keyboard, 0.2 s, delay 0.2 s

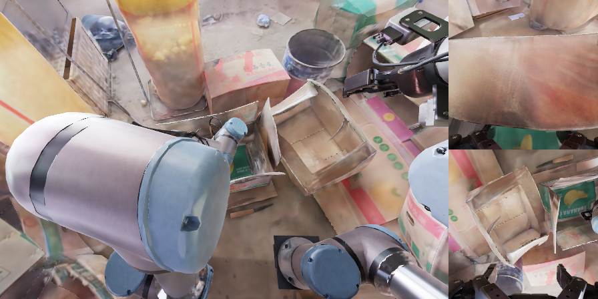R 311 325 293, -1 88 48, -100 -2 2, 88. L -127 781 293, -52 85 -11, -20 0 98, 88. Camera 941, -2 90 43, 100 2 0

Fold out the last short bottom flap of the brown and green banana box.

L> a12 r30 s2
